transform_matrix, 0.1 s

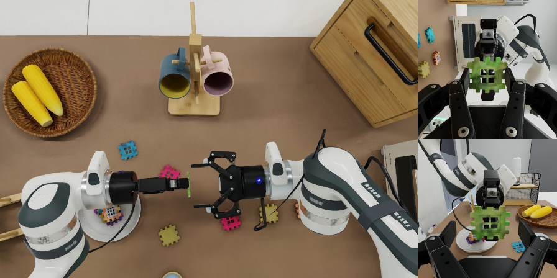R 479 37 237, -5 100 -4, 100 5 -4, 87. L 485 53 238, 5 -100 -1, 2 -1 100, 52. Camera 487 4 911, 15 -1 -99, -2 -100 1
right matrix: 0.033 0.998 -0.050 0.479 0.038 0.049 0.998 0.037 0.999 -0.035 -0.036 0.237; gripper: 0.087
left matrix: 0.999 0.025 0.048 0.485 0.048 -0.008 -0.999 0.053 -0.024 1.000 -0.009 0.238; gripper: 0.052

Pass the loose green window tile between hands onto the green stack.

right matrix: 0.007 0.999 -0.043 0.488 0.001 0.043 0.999 0.041 1.000 -0.007 -0.001 0.245
left matrix: 0.999 0.007 0.049 0.487 0.049 -0.008 -0.999 0.052 -0.006 1.000 -0.009 0.243; gripper: 0.042
